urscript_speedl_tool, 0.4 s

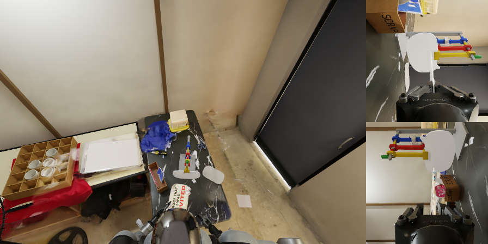R 103 1227 277, -69 0 73, 0 100 0, 32. L -80 1241 342, 64 1 77, 1 -100 1, 3. Camera 1398, 1 75 66, 100 -1 0

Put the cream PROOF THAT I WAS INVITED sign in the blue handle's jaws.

speedl(in_tool([0.000, 0.000, 0.000, 0.00, 0.00, 0.00]), a=5) # right
rq_move(179) # right
speedl(in_tool([-0.010, 0.027, 0.119, -0.03, -0.11, -0.01]), a=5) # left
rq_move(255) # left
